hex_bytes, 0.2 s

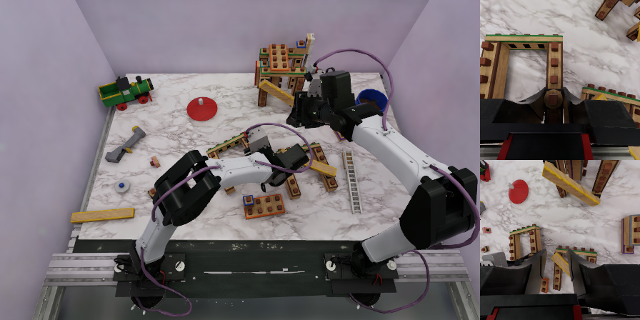R 175 664 509, -38 64 66, 92 25 29, 45. L 61 797 443, -28 56 78, 89 -14 43, 31. Camera 848, 0 88 48, 100 0 0

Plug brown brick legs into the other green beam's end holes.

8008008008008008007B680A7FD8007ED7F77F1FFF
